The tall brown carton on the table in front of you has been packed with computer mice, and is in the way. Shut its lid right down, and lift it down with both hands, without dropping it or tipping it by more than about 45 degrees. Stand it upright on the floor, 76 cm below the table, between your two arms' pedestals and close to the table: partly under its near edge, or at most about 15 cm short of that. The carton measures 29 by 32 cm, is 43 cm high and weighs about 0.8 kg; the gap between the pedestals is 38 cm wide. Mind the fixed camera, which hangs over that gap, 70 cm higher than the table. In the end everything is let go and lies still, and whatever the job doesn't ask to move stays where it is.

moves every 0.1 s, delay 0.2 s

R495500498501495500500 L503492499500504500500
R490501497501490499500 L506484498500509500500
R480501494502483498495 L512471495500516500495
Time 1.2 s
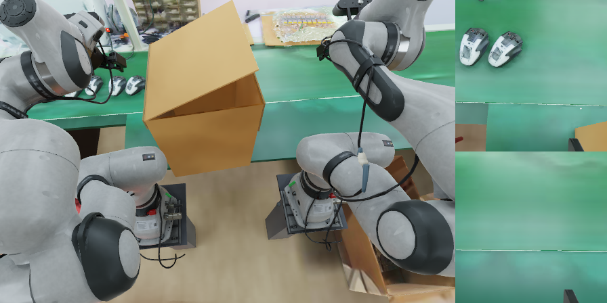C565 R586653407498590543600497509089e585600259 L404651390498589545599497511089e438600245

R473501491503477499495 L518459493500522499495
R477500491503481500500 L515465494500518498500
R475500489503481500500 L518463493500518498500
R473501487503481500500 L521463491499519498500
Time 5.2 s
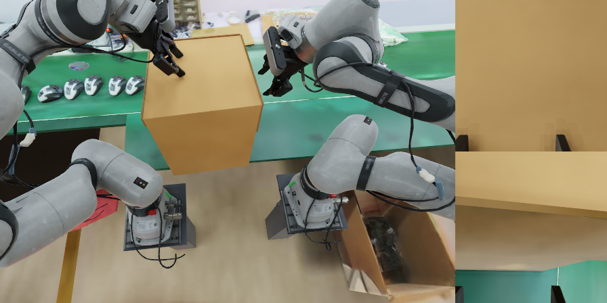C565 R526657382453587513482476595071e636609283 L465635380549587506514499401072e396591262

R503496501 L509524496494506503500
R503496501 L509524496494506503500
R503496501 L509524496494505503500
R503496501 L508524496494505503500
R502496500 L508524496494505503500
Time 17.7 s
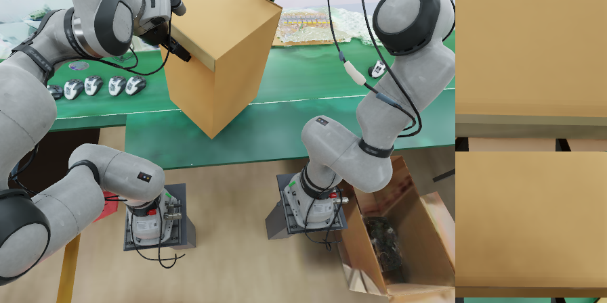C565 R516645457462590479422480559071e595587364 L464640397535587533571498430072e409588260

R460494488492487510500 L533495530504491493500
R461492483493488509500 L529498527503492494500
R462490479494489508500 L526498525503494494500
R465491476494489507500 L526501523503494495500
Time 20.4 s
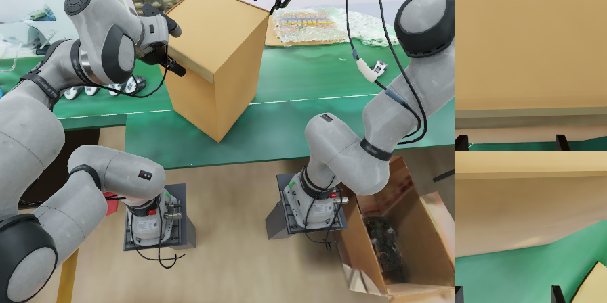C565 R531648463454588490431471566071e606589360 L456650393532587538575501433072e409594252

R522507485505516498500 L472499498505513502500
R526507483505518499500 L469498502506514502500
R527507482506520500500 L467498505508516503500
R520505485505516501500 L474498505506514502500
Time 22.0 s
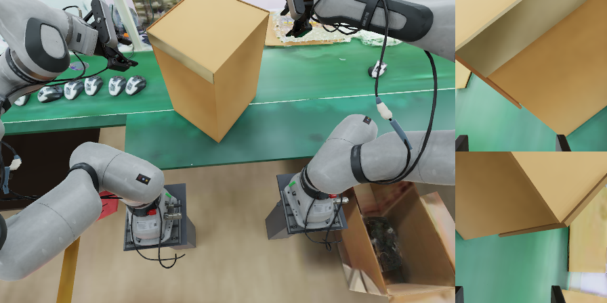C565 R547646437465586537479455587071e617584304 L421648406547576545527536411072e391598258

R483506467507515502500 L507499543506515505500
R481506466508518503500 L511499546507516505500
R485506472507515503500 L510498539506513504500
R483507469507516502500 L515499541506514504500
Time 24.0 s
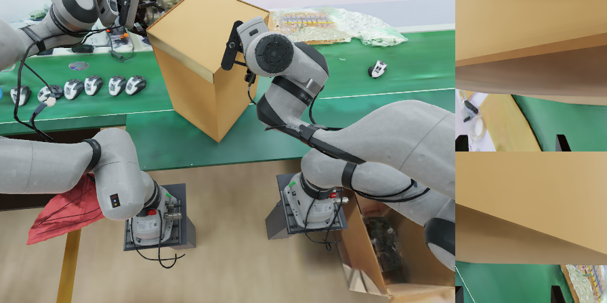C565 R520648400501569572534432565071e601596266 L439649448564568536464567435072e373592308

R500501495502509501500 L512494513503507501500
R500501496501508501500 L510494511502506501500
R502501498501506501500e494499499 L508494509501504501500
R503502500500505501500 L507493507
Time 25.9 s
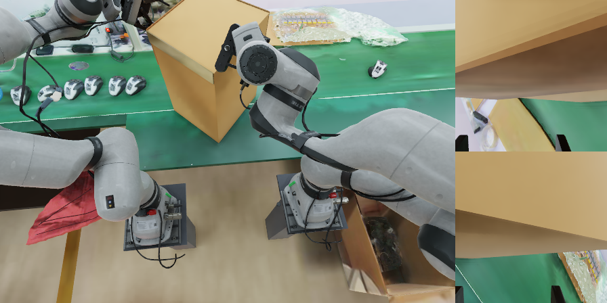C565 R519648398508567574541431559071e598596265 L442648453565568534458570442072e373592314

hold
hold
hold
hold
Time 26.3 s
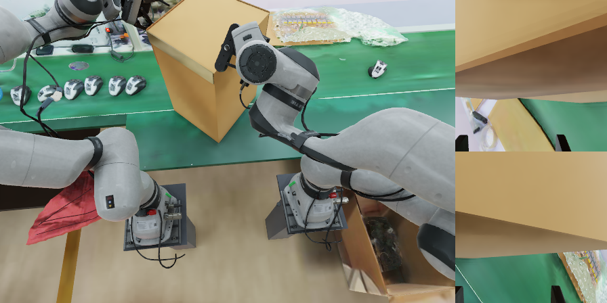C565 R519648398508567574541430559071e598596265 L442648453565568534458569442072e373592315

hold
hold
hold
hold
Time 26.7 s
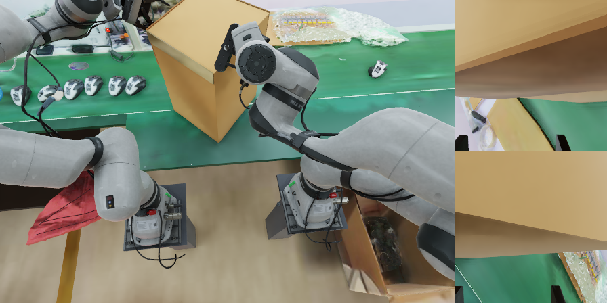C565 R519648398508567574541430559071e597596265 L442648453565568534458569441072e374591315

L501501495e498501496
L505504486500499500500e496501488
L506505481500498501500e495501484
L506505482e495502484
L503502487
L501500493501497500500
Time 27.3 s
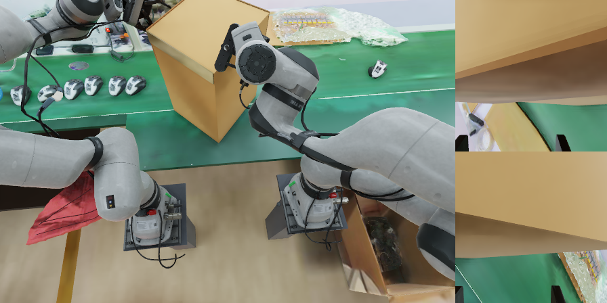C565 R519648398508567574541430559071e597596265 L444649450565569532457568441072e374591314

L500499495501497500500
L501498496501497500500
L501498496501497500500
L501498496501497500500
L501498496501497500500
L501498496501497500500
L501498496
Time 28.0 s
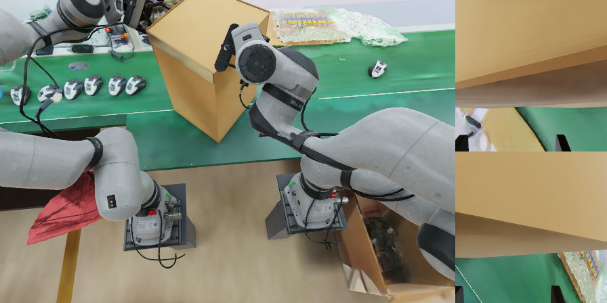C565 R519648398508567574541430559071e597596265 L444650449564569532456568441072e374591312

L500498497
L500498498
hold
hold
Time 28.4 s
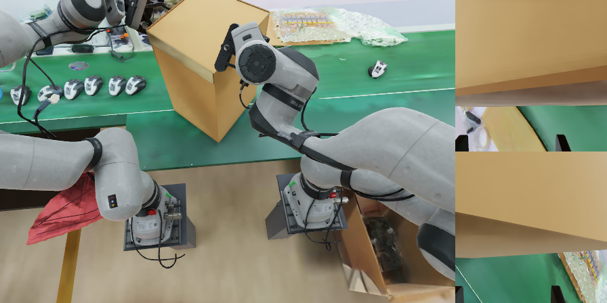C565 R519648398508567574541430559071e597596265 L444649448563570534457568440072e374591311

R498501502e497497502
R493504506499498499500e492491507
R491505509499498498500e489488509
R491504509e489489509
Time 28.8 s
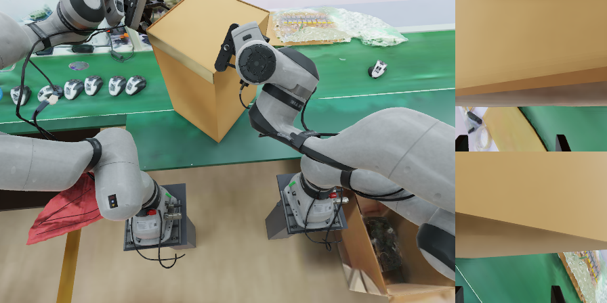C565 R519648398508567573541430559071e597596265 L444649448564569534458568441072e373591311

R493503508
R494501507
R495500505
R495499505
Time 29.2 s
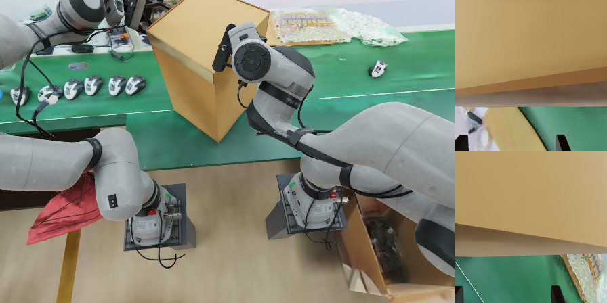C565 R518649399510568572540431560071e595594267 L444649448564569534458569441072e373592311

R496499504
R496499504
R496499504
R496499504
R496499504
R497500504
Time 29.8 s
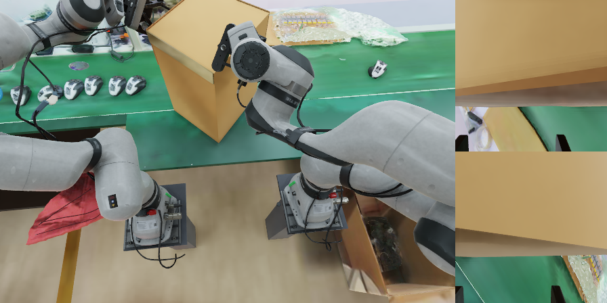C565 R518649399509568572539431560071e595593267 L444649448564569534458569441072e373592311

R499500503
R500501502
hold
hold
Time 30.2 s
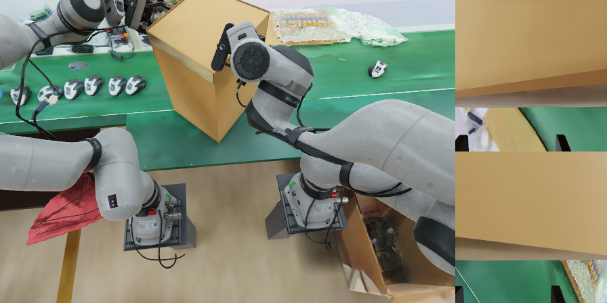C565 R517649400509568573539430560071e594593267 L444649448564569534458569441072e373592311

hold
R495500504 L504500497
R491500507 L509500494
R488500508 L513500491
R486501509 L514500490
R486500509 L513501489500501500500
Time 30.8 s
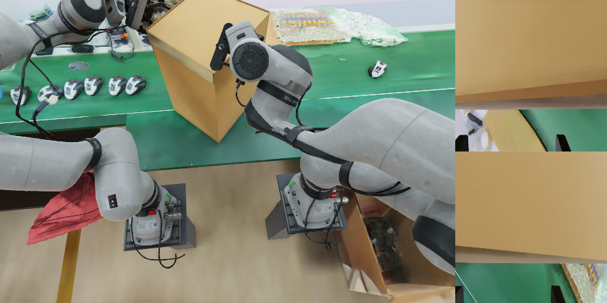C565 R515649401508567573538430560071e593592268 L446649447564569534458569441072e373591311

R485500508 L511501488
R485498506500499502500 L512502487499502499500
R484497505 L513502486499503498500
R481495504501497503500 L521503479498505498500
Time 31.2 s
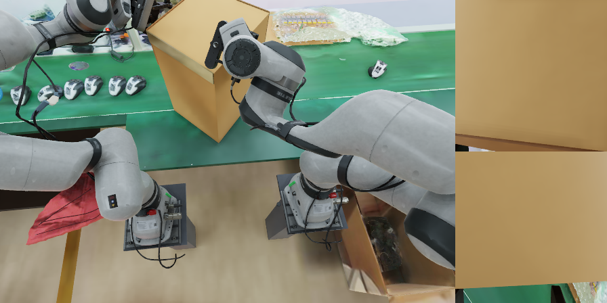C565 R512649403508568573538430560071e589590270 L450649446564569533457568441072e373591311

R474493504501495503500 L530503473497508497500
R471492504501494503500 L533504470496509497500
R469491505501493504500 L536504468496509497500
R470484508502492504500 L538496470496509496500
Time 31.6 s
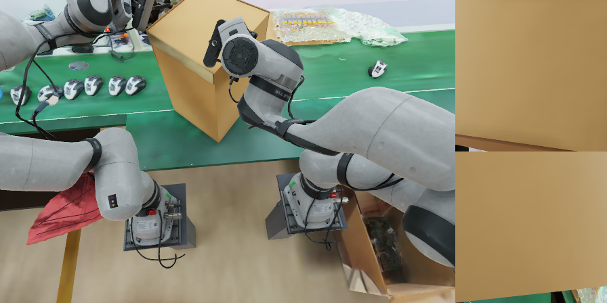C565 R511649404508568573539430560071e588589271 L450649446564569534458569441072e373591310

R470476511502492504500 L539488473497508496500
R473464516503490504500 L540476476497507495500
R475453521504488504500 L542464479498506495500
R480447527504485503500 L544456480498502495500
R484446530504482504500 L545454479498500496500
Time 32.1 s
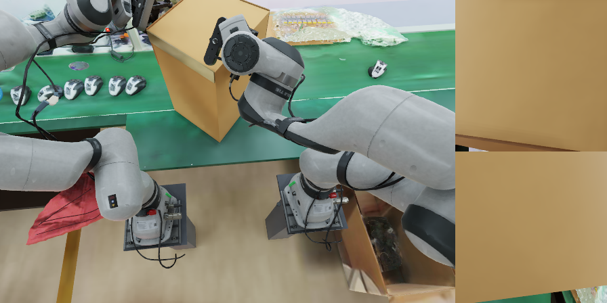C565 R512646406508567574539430560071e589588272 L451646447564568535460569440072e374591310

R489451533504477504500 L547460474497495497500
R492456535504473504500 L550467471497491497500
R485465525504476504500 L548479470497494498500
R481469516503475504500 L548483461497492498500
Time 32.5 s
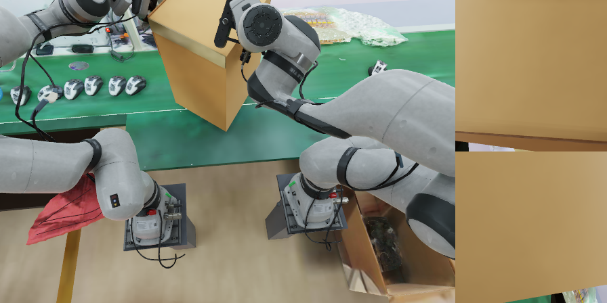C565 R518637414502567574533430563071e591588273 L452636448562567542466570438072e376589307

R478469509504472505500 L546484452498490499500
R473466500504471505500 L544481443498488499500
R469464490504471505500 L544478437499489499500
R462469485504476505500 L542485446499495498500
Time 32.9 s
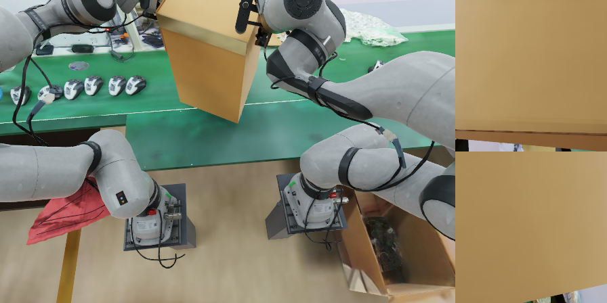C565 R526631422491567573522430568071e598587276 L455629443554567551477570433072e382585298

R457473483504480506500 L541490455499500497500
R455473477503480506500 L541488452499501496500
R455471472502479506500 L542485445499499497500
R456472471502480506500 L543484447
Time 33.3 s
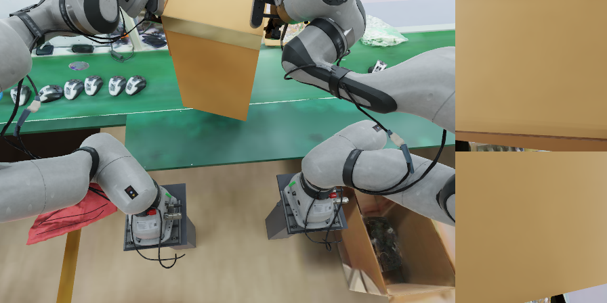C565 R529626423481566572512429569071e607590278 L455624434546567559486570430072e388585284

R454471465501479506500 L543482441499500497500
R453470460501479506500 L543481438499500497500
R452473462500480506500 L543484443499501497500
R451473458500479506500 L543483440499501497500
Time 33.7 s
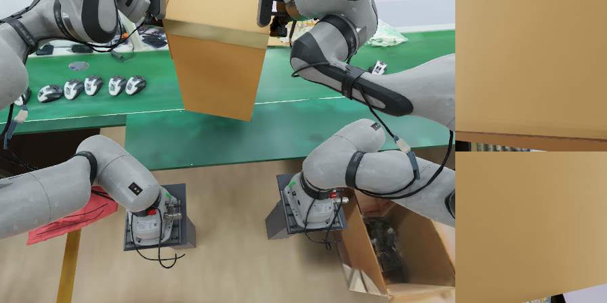C565 R530621419475566571507428569071e613594277 L456619424541567562492571430072e390588273

R450474454500479507500 L544484438499501496500
R450477456500480507500 L544486443499502497500
R449477452499479507500 L545486441499503496500
R449477448499479507500e542521520 L545486439499503496500
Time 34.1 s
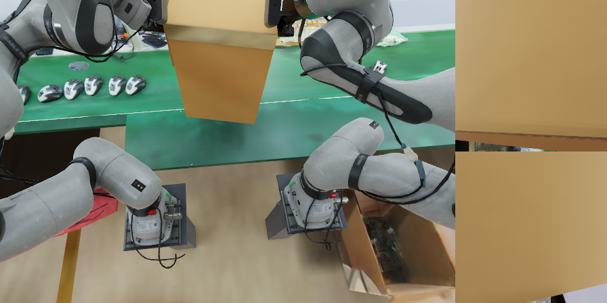C565 R531617413471566569502428569071e620600275 L457615412537566565497571429072e391594262

R449479450499480507500 L546488444499504496500
R449479446499480508500 L545488442499504496500
R450480444499480508500 L545489442499504496500
R450483452499481508500 L545492453499506496500
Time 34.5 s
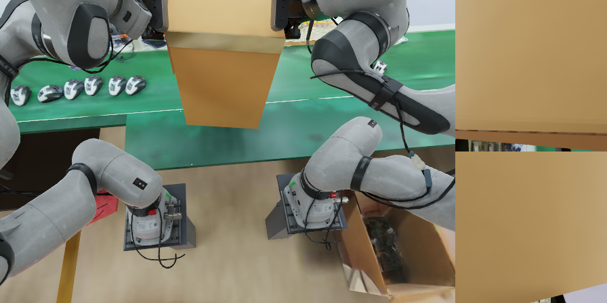C565 R532613405468566568498428569071e626606274 L457611401533566567501571429072e390602252

R450484454499482507500 L545493458499507496500
R451486454498483507500 L545495460499507496500
R451487454498483507500 L545495461499507496500
R452487454498484507500 L545495462499507496500
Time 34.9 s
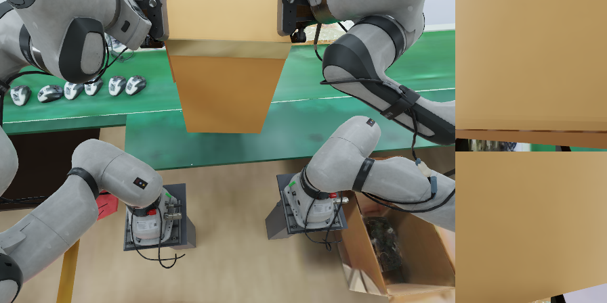C565 R532611399464566566496428569071e630611273 L458608392532566568503571430072e390609247

R452487456498484507500 L545495465499508496500
R453488459498484507500 L545496469499509496500
R453489462498484507500 L546497473498509496500
R454490464497484507500 L546498475498509496500
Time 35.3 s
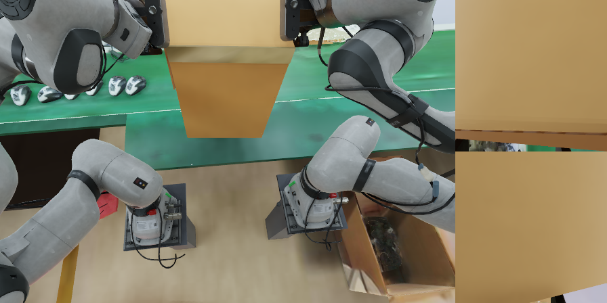C565 R532609394463566566494428569071e632615272 L458607385529566569505571430072e389615243

R454491464497485507500 L546498476498509496500
R455491464497485507500 L546498476498510496500
R455490464498485507500 L546497476498510496500
R455491466498485507500 L546497478498510495500
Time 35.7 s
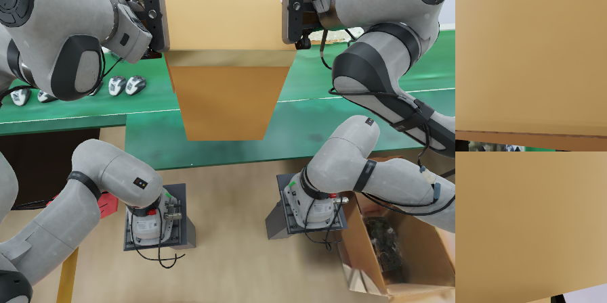C565 R532609391462566565494428569071e633617272 L458607382529566569505571430072e389617242

R455491469498485507500 L546498480498510495500
R455492471497486507500 L546498483498510495500
R455493472497486506500 L546499484498510496500
R455493473497486506500 L546499485498510496500
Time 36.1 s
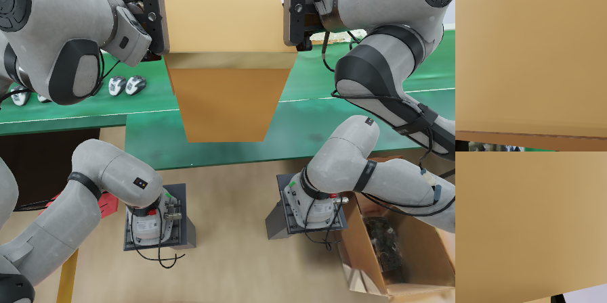C565 R532608389462565565493428569071e634619272 L458606380528566570506571430072e389619241

R455493473497486506500 L546499485498510496500
R455493473497486507500 L546499486498510496500
R455493473497486507500 L546499486498511495500
R455493473497486507500 L546499486498511495500
R455489462496486507500 L547494475497511495500
R455484451495486507500 L549490464495511495500
R456480438493486507500 L549485450494511495500
R456481444494486507500 L549485456495511495500
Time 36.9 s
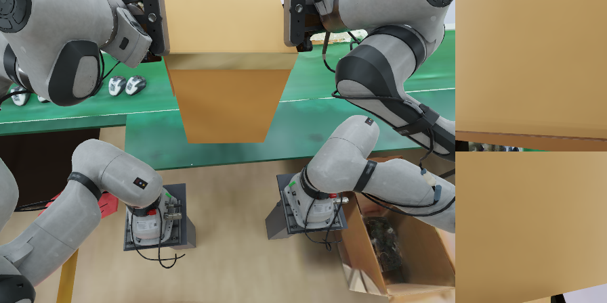C565 R532607387462566564493429570071e635619272 L458606378528567569506570429072e388621241

R457481440494486507500 L549483451495512495500
R458483442493486507500 L550485453494512495500
R459485436493487507500 L550485446493512495500
R460485431493487507500 L550485441493512495500
